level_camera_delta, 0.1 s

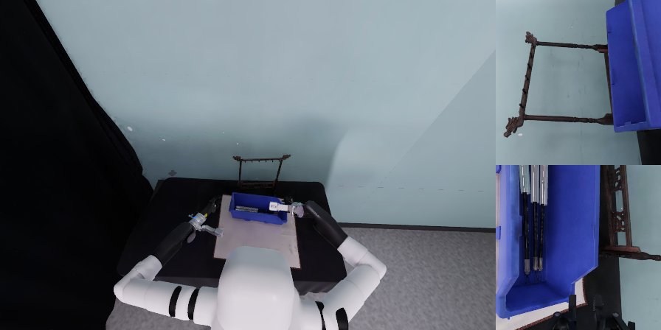R 235 1068 647, -27 74 62, 9 -62 78, 19. L -148 1046 652, 57 7 82, 0 100 -8, 38. Camera 1262, 2 75 66, 100 -2 0

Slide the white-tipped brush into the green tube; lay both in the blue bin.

done
